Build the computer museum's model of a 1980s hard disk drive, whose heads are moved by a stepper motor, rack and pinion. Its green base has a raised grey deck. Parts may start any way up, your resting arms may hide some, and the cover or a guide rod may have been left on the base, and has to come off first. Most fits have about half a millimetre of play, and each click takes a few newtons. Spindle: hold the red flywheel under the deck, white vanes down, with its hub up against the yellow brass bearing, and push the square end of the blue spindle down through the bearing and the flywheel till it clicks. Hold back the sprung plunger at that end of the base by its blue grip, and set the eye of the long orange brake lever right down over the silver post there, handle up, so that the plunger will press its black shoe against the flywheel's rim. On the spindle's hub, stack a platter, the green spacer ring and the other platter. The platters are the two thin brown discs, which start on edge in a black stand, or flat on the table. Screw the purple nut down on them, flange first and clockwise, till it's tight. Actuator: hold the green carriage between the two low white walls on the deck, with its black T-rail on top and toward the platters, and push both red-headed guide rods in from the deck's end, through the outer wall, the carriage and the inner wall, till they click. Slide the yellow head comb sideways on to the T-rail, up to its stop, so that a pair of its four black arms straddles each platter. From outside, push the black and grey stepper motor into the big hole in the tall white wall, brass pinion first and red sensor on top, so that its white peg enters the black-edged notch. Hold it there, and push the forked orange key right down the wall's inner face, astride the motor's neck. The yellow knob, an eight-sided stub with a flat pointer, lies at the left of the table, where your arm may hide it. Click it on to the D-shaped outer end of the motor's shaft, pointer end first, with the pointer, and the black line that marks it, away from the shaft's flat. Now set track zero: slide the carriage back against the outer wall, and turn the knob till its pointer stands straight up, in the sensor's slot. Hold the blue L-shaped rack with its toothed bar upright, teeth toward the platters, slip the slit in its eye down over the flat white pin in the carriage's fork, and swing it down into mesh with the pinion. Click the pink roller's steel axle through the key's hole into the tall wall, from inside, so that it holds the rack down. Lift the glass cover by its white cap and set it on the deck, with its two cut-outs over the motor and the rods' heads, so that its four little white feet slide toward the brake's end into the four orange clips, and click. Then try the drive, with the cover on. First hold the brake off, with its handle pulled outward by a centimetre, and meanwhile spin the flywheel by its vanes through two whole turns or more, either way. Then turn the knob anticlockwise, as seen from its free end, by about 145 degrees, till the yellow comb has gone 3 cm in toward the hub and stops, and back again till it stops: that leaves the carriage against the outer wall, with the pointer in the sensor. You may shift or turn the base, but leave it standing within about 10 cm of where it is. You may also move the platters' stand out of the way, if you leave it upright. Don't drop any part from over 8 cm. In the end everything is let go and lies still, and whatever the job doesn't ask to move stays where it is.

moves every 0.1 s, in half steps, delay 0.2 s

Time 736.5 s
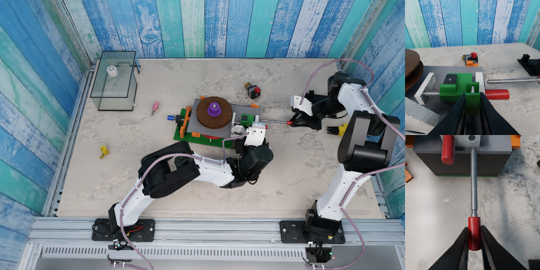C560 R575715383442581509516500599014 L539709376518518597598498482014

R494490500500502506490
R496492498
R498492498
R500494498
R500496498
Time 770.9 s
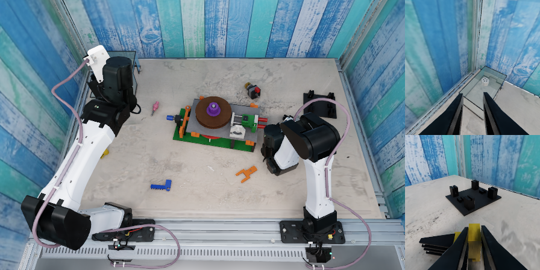C560 R587726391571511569569501428014 L422649389445526579582496558023

R500500500
R500500500500498500521
R500500500500498500521
R500500500500498500517
R498494502
R498492502
R498492502
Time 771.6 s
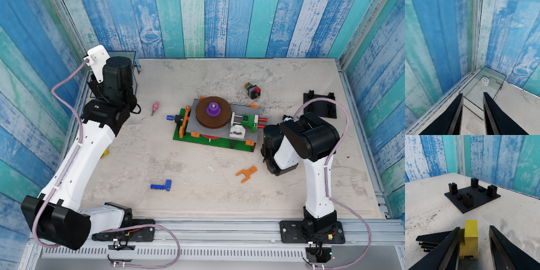C560 R587727390572512569569498428034 L422649389445526580582496558023

R498490498502500502500
R496490492
R491486482500502500500
R487482473496504500500
R480470463490504495500
R480458457488504493500
R486432461484498491500
R494416468478492491500
R502432492471486488500
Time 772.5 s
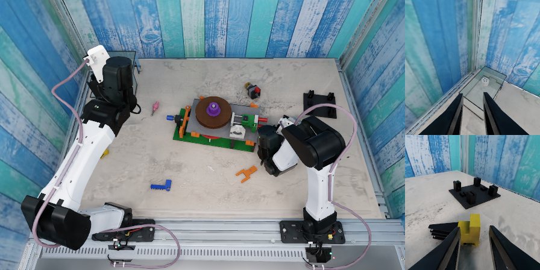C560 R582724387569515570572492431034 L422649389445526580582496558023

R501462516461478488500
R503502528449474485500
R506506534447472485500
R506496532452472490500
R505488528454470492500
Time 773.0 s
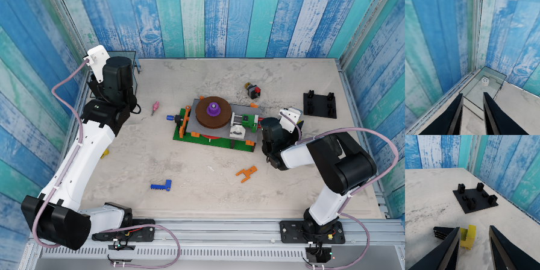C560 R582716388563525573577474442034 L422649389445526580582496558023

R505486522456470494500
R505484518456468494500
R505482510456468496511
R506482504458466498511
R504478498458466500506
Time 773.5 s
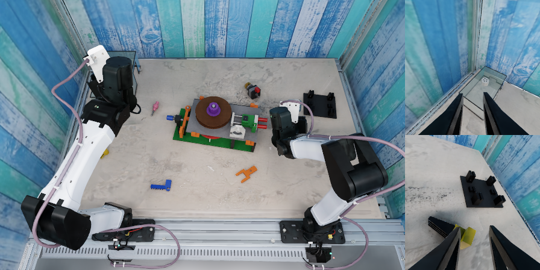C560 R585718391554545571583455467036 L422649389445526579582496558023

R504476492460464502500
R503472484460464506500
R501468476462462508500
R498464468461460510500
R494462460463460512500
